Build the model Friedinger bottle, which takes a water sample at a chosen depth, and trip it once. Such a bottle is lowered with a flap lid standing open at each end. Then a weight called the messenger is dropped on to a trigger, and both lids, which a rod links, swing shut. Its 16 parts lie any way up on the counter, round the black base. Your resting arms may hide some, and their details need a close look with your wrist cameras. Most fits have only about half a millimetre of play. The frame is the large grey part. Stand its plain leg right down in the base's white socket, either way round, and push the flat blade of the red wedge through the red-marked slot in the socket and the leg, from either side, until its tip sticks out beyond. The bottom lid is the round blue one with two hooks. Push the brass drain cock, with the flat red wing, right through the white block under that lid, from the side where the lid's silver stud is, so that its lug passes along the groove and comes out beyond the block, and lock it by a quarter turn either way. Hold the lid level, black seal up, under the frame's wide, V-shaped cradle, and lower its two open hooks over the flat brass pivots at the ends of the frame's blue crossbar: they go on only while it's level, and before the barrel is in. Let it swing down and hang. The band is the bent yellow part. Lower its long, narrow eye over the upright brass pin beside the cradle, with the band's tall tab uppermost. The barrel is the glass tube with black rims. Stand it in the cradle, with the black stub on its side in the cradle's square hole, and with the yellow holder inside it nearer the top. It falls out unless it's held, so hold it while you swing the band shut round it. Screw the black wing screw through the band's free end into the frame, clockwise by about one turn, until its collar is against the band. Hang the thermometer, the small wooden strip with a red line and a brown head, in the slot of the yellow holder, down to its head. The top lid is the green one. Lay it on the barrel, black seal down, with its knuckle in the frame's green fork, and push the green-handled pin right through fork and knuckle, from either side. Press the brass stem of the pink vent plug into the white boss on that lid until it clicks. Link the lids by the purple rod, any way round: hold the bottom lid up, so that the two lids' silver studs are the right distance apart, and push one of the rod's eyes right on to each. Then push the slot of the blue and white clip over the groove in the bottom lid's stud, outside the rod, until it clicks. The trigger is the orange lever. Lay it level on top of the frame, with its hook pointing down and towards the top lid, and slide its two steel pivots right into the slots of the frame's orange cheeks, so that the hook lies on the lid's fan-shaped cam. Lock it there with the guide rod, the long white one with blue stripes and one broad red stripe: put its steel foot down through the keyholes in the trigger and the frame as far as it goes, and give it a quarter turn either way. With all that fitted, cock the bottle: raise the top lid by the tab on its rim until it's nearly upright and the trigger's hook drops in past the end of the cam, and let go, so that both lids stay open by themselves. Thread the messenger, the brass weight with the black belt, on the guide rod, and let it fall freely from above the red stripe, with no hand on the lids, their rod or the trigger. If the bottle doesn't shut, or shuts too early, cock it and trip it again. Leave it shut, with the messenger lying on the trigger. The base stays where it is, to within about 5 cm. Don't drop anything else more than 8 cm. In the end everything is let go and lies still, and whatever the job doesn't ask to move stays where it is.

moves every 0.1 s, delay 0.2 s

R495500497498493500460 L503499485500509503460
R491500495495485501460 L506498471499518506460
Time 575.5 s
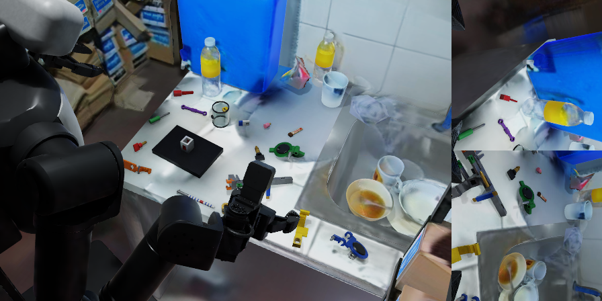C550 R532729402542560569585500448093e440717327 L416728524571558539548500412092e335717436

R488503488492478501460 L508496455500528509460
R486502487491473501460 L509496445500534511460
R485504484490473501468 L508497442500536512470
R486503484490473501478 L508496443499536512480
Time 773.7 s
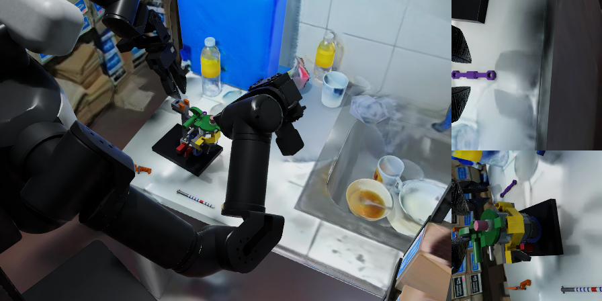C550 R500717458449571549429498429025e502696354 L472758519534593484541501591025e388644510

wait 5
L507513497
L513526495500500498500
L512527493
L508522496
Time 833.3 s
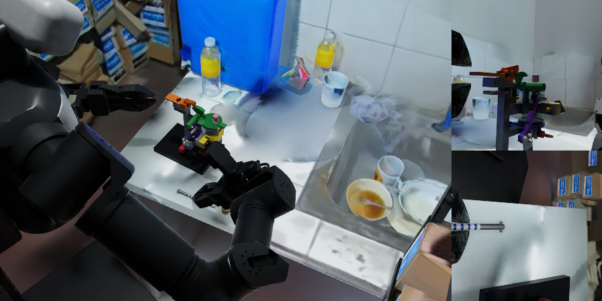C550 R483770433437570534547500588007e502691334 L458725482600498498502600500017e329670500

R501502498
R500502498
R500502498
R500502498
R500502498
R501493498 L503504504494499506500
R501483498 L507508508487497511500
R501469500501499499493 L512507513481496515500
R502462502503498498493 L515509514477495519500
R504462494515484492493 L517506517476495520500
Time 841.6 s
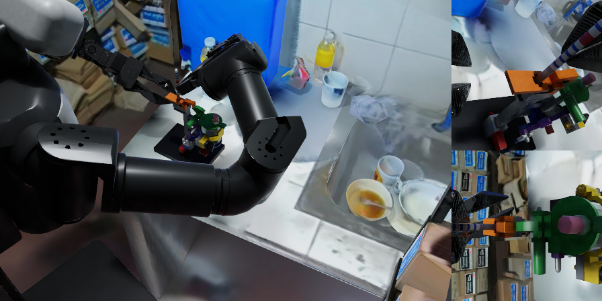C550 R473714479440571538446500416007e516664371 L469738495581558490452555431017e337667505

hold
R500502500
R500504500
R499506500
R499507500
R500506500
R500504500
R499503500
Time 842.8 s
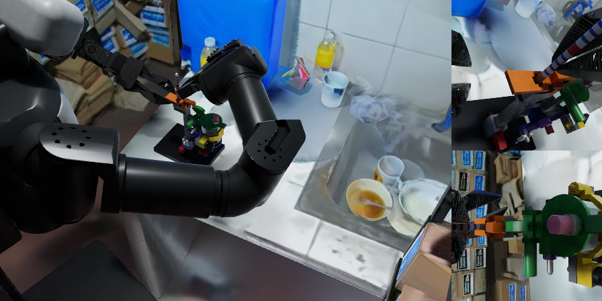C550 R473717479440571538446500416007e516666371 L469738495581558490452555431017e337667505

R499502500
R500502500
R500502500
R500502500
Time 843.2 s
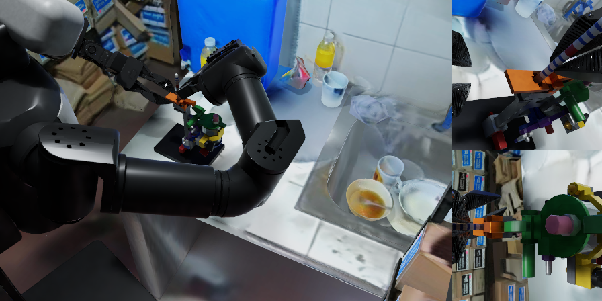C550 R473717480441571538446500416007e516666370 L469738495581558490452555431017e337667505

R499502499
R499502499
R500502499
hold
hold
R500502499
R500502499
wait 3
R500501500500506500493
R500501500500512500493
R500500499500518500493
R500500499500522500493
R500500498500523500493
R500500498500523500493
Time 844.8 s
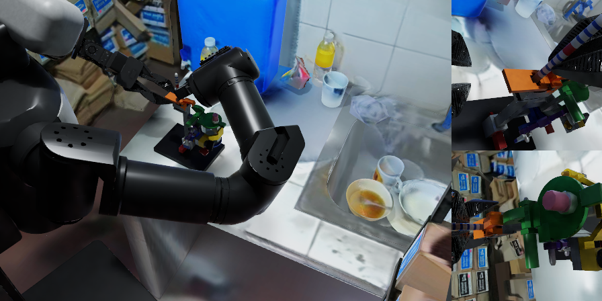C550 R473717480452571552427500432007e516669367 L469738495581558490452555431017e337667505

R500500498500523501493
R499500499500523501493
R499500499499523501494
R499500499499523501493
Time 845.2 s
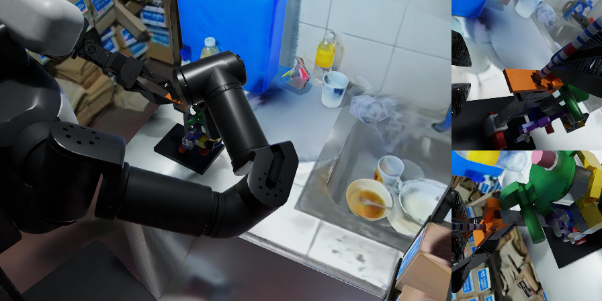C550 R473717480473571565408501461007e513678365 L469738495581558490452555431017e337667505

R499500499500523501494e489517504
R498501499500523501493e492512502
R498501499499523501494
R498501499500523501494
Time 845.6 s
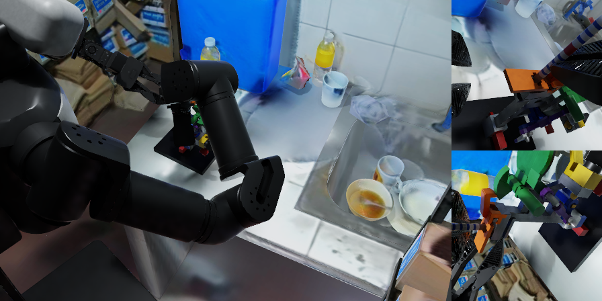C550 R473717480494571570400500491007e507687368 L469738495581558490452555431017e337667505

R497501499500522500494
R497501500499522500493
R497501500499523501494
R497501500500523501494
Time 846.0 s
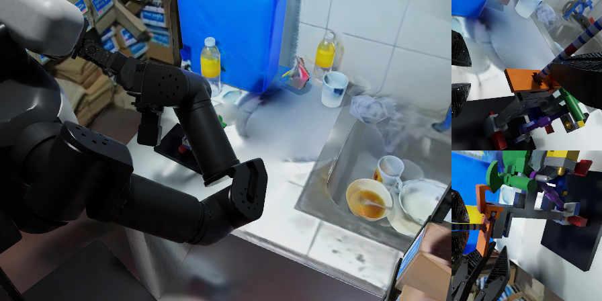C550 R473717480521571567404500529007e500695373 L469738495581558490452555431017e337667505

R497501500500516501493
R497501500500510501494e498498509
R499501500500506501494e504494505
hold
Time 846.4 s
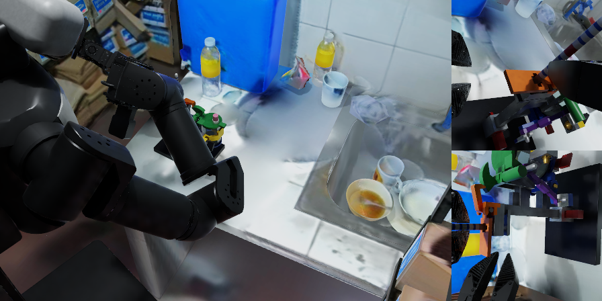C550 R473717480537571560415499553007e494700378 L469738495581558490452555431017e337667505

hold
hold
R500500500499500500514
R500500500499500500514
R499500501500499501511
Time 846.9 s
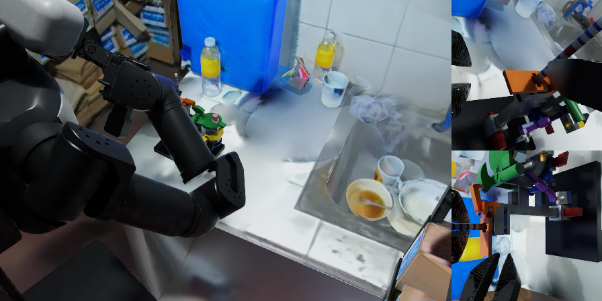C550 R473718480538571559416500554009e495698379 L469738495581558490452555431017e337667505

R500496502e512488500
R499490496e514485500
R497483491
R493477486502499500481
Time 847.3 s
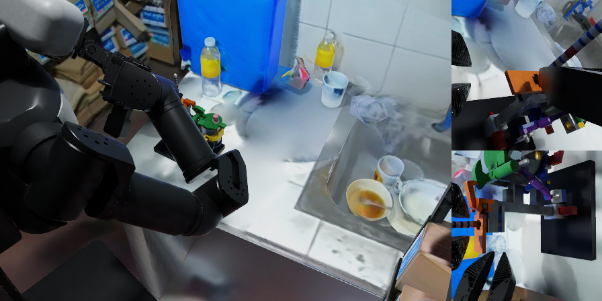C550 R472719479537572558416499554019e496697379 L469738495581558490452555431017e337667505

R493473483503499501481
R508473485511494508487e530480458
R522476488519488513500e535476420
R536482486520490514500
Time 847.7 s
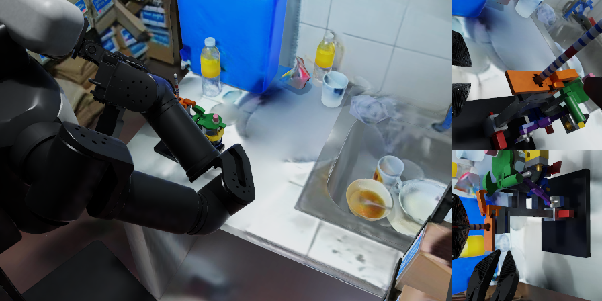C550 R469711473532571563414495550000e500693374 L469738495581558490452555431017e337667505

R523491490512494508500
R523495490510495508500
R513493495510494508500
R526501491511495507500
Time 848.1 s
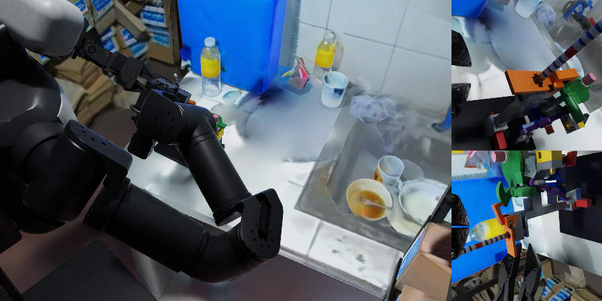C550 R476706469506556583411466529000e508684341 L469738495581558490452555431017e337667505

R515501495510494507500
R525509490510494508500
R515501494510494508500
R526514489510494509500
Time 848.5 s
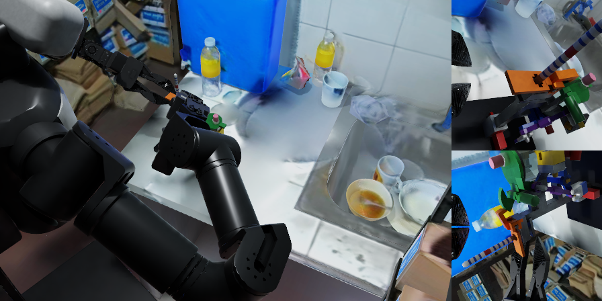C550 R482706467491541591413452513000e506677325 L469738495581558490452555431017e337667505

R516506495510494507500
R527519490511494509500
R526520490519488514500
R535539485517488515500
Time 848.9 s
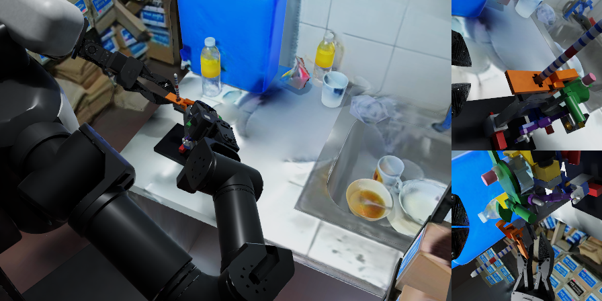C550 R489709463476524594419441494000e503677319 L469738495581558490452555431017e337667505

R532543488517489515500
R532543491517491514500
R526534495512493511500
R522523499509496507500
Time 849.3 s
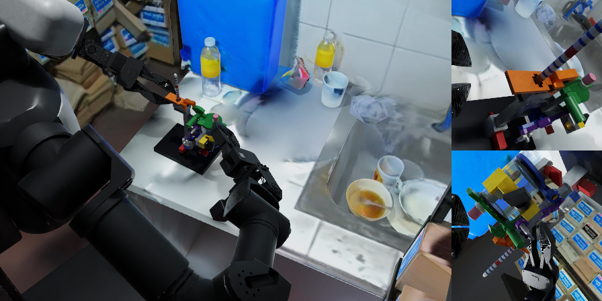C550 R498724457457495590435432466000e500687325 L469738495581558490452555431017e337667505

R516509501507498504500
R511506502504499502500
R508499502
R505495504
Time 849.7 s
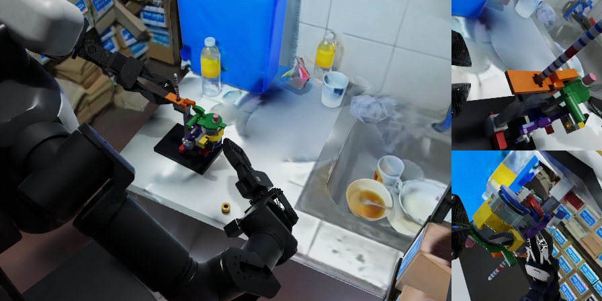C550 R504734454452481586446430454000e497698338 L469738495581558490452555431017e337667505

R503493503
R503493503
R504494503
R504494502
R503494502
R503494503
R504494502
R504494502
R503494502
R503494502
R504494502
R504495502
R504495502
R504494502
R503494502
R503494502
R502493507
R500491512
R497488519503501500500
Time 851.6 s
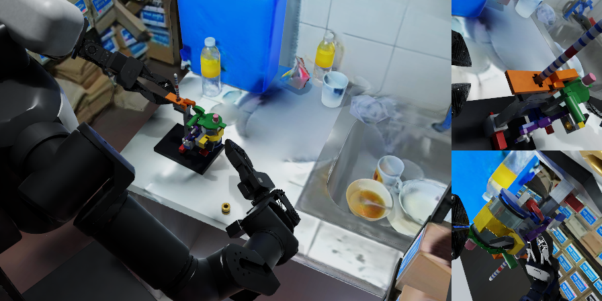C550 R505735455452480586446430454000e497699340 L469738495581558490452555431017e337667505

R496486522503501500500
R498480515
R502473506
R503470503
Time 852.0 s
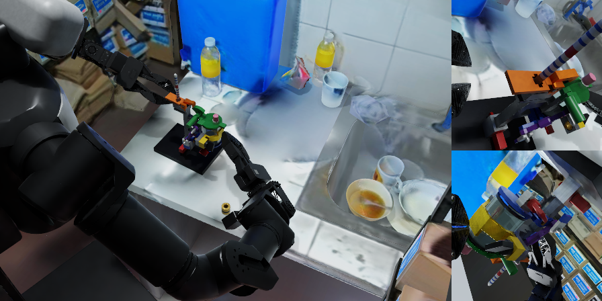C550 R502732461453479586446430453000e497699341 L469738495581558490452555431017e337667505

R501470504
R497472505
R496473505
R493474507
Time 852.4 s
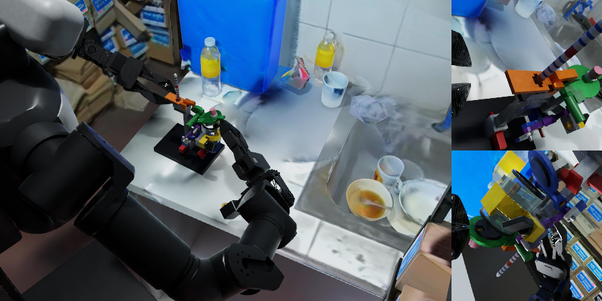C550 R502723462453480586446430453000e499697338 L469738495581558490452555431017e337667505

R492474508
R490476509
R489478509
R487481510
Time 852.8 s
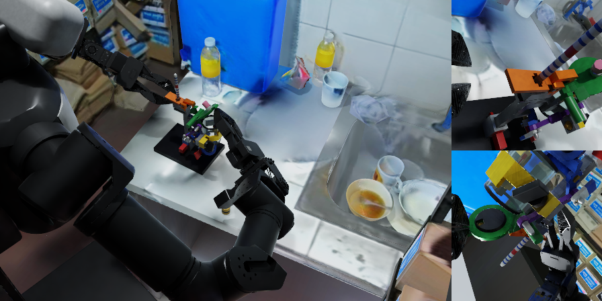C550 R497715466453480586445430453000e500694336 L469738495581558490452555431017e337667505

R487483510
R491487508
R494490506
R498492504
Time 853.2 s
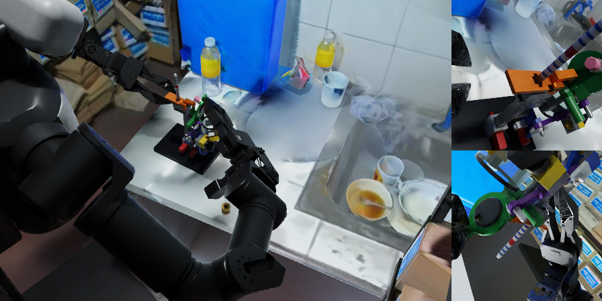C550 R491711469452480586445431453000e500694335 L469738495581558490452555431017e337667505

R500493503
R501494503
R502494502
R504494501
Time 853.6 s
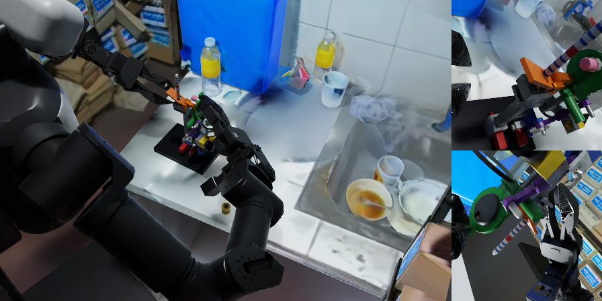C550 R490710470453479586445431453000e499695335 L469738495581558490452555431017e337667505

R506494499
R509495498
R511495497
R512494497
R513493497
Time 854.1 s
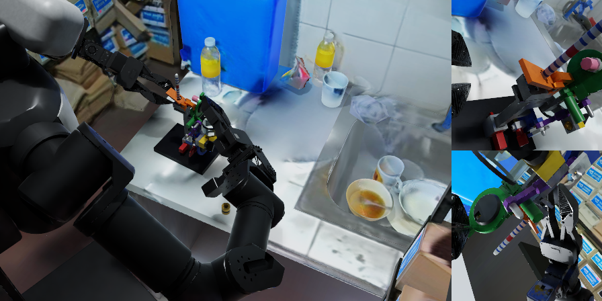C550 R491711469452479585446430453000e500694335 L469738495581558490452555431017e337667505

R511493498
R509493499
R506493500
R506493501
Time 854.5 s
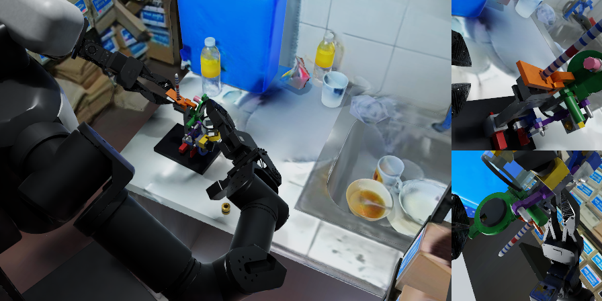C550 R494711467452479586446430453000e500694335 L469738495581558490452555431017e337667505

R505492501
R505492502
R504492502
R504493502
R504493502
R504493502
R504493502
R504493502
R503494501
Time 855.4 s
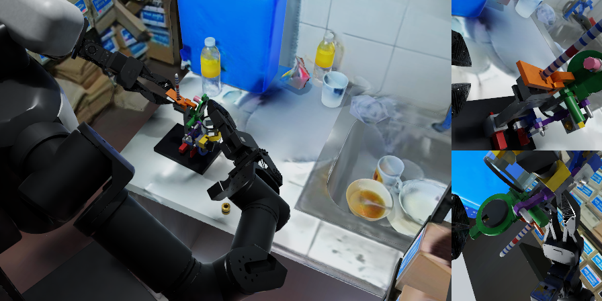C550 R494711467453479586446430453000e500693334 L469738495581558490452555431017e337667505

R501496500
R500498500
hold
hold
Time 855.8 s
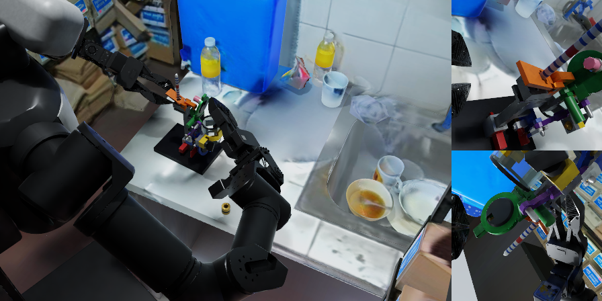C550 R495709467453479586445431453000e500693334 L469738495581558490452555431017e337667505

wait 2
R505501493
R508503486
R512513477497499494500
R512521470495498489500
R511531466492498482539
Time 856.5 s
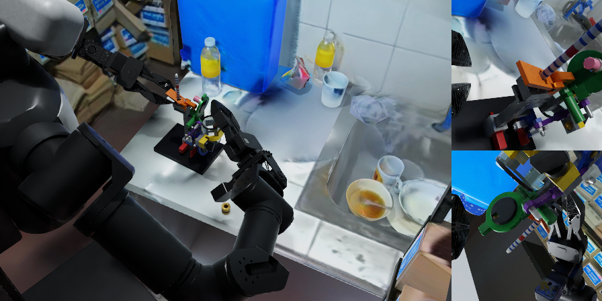C550 R497710463452479585444432452000e501691332 L469738495581558490452555431017e337667505

R506540464490497477539
R505541463489496475533
R505541462489496475514
R505540462489496475500
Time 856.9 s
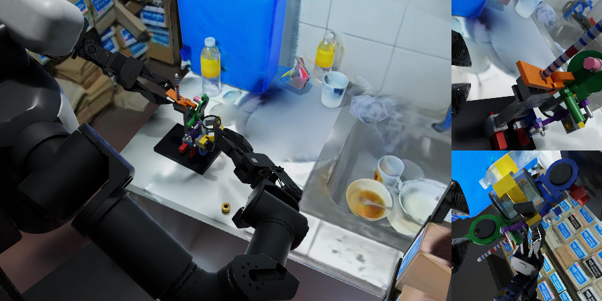C550 R501725448446508584426448457035e503682323 L469738495581558490452555431017e337667505

R504541462489496475500
R504540462489495475500
R504541461488495476500
R505540462489496476500
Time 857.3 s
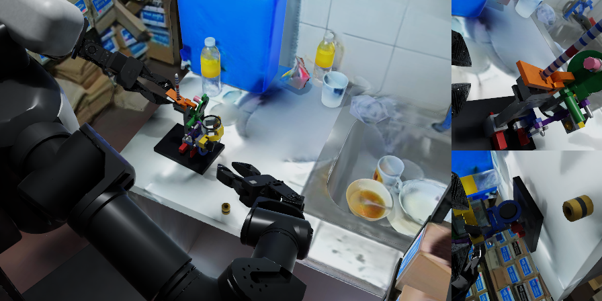C550 R504742432451542577413473459038e503671315 L469738495581558490452555431017e337667505

R504539462489496475500
R501530470492497482500
R499520479495497489500
R498511489497499495500
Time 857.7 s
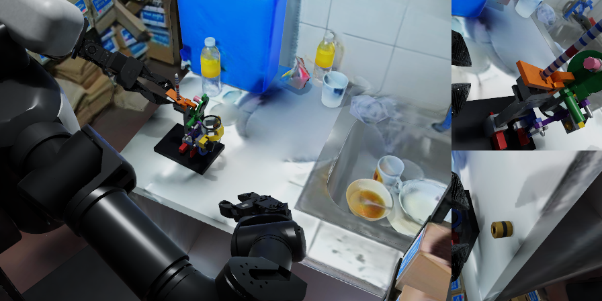C550 R507756420465565568410495457038e503663311 L469738495581558490452555431017e337667505

R498504496
R499501499
R500501498
R500501498
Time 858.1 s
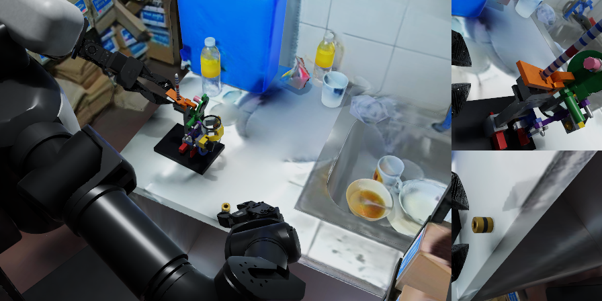C550 R506759416468569565410500456038e502661309 L469738495581558490452555431017e337667505

R500501498
R499501499
R499501499
hold
hold
R500502499
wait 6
R498504503500501500500
R497507507500503500500
R494511511499504500500
R493513514499505500500
R494509513500504500500
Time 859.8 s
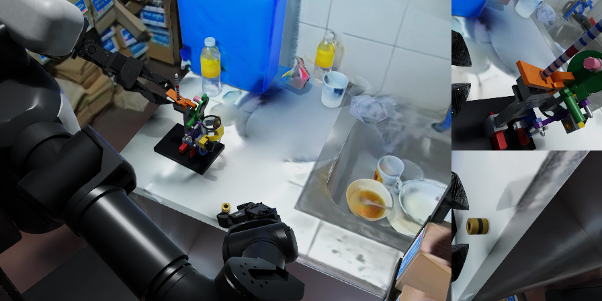C550 R506763418471570565408500460038e502664310 L469738495581558490452555431017e337667505

R496505509500503500500
R496507511
R495510514
R497508511
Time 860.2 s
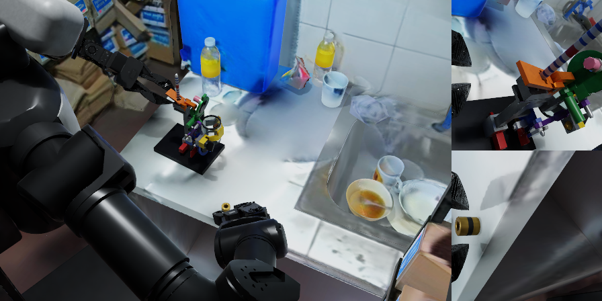C550 R504767422474571566407499464038e502668312 L469738495581558490452555431017e337667505

R500504506
R501501504501500499462
R501500502501500499462
R501499501500500500471
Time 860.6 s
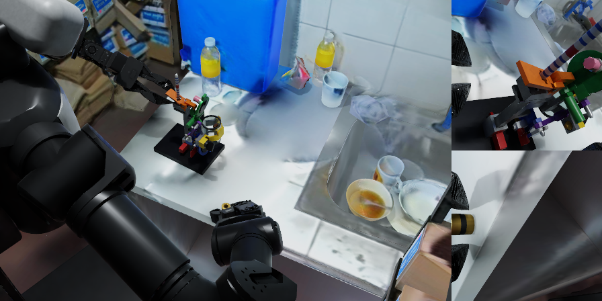C550 R503770425474571566407500464030e502672314 L469738495581558490452555431017e337667505

R501500500500500500477
R501500500500500500477
R501500500500500500477
R500500500
hold
R500491500 L496489500501497497500
R500482500 L491478499501494494500
R503468502 L485467496501491491500
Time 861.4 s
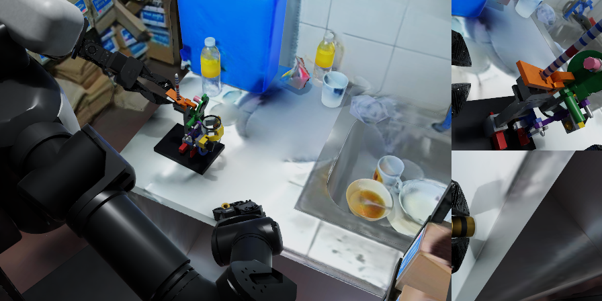C550 R502769425474571566407499464023e502671313 L469737495582557491453555431017e336666505

R504461504 L482460496501489489500
R499453511501497499490 L481458493501489489500
R494448518501495499490 L481458494502488489500
R492443524502493499490 L485469494501492492500
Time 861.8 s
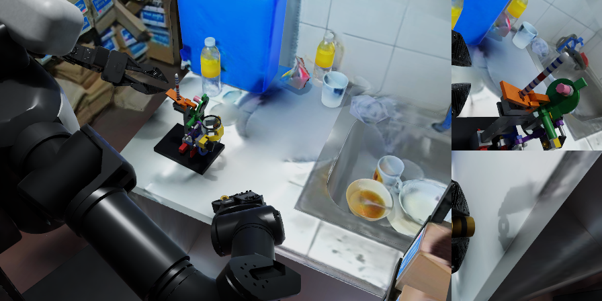C550 R501756425473571565407498463023e503664312 L463721494590543506475562426017e326660502

R492443524502493499490 L489480495500495495500
R492443526502493498490 L494490500501497498500
R490443527503493499490 L498498499
R488443529503492499490
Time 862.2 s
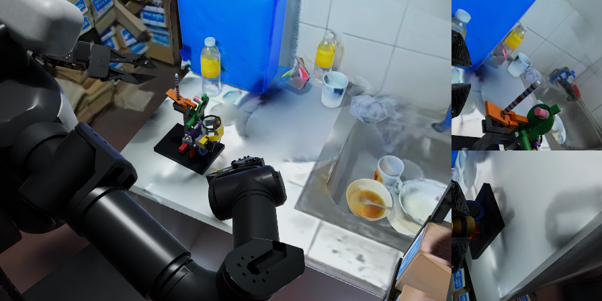C550 R498738432468572562410498456023e506661313 L459711492593535514487565425017e321655499

R488446529502492499490
R486446533503491499490
R485447534503490499490e514517544
R484451537503489499490e514514552
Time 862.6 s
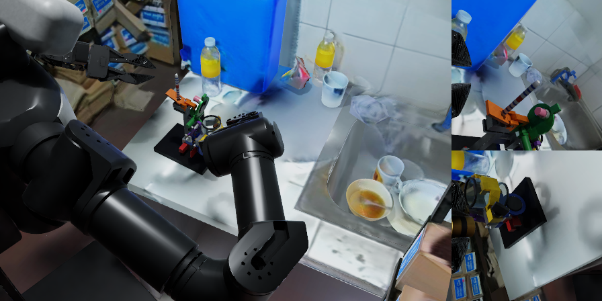C550 R492716443460571557417497445023e511665325 L458711492592535515487565425017e321655499

R482453540503489500490
R481460541502488500490
R479465543502487499490
R477482544501487499490
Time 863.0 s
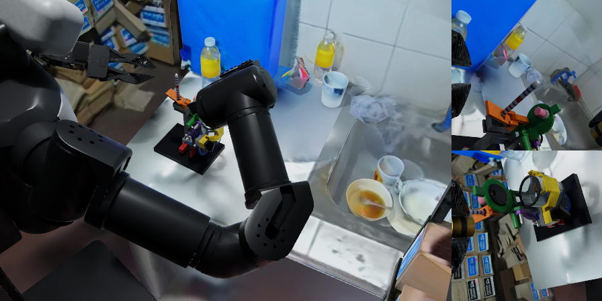C550 R485701456452570552425498434023e515668343 L458711492592535515487565425017e321655499

R476495545501486500490
R480506536500489500490
R485508528500492500490
R491505516500495500490
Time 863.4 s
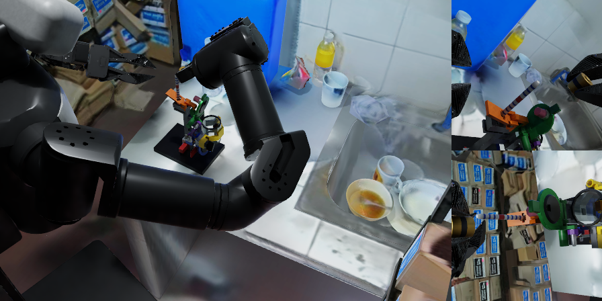C550 R476695473443569543439499421023e517667365 L458711492592535515487565425017e321655499

R496502509500497500490
R499499505
R499498502
R500498500
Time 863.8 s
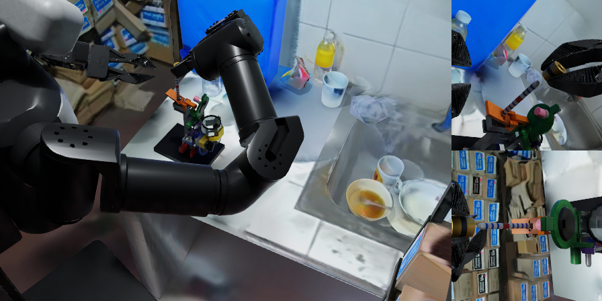C550 R473698480440569539445499417023e515667374 L458711492592535515487565425017e321655499

R501498500
R500498500
R500498500
R501498500
R501498500
R501498500
R501498500
R501498500
R501498500
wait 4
R497503502
R494506503500502499490
R494507503
R495505500
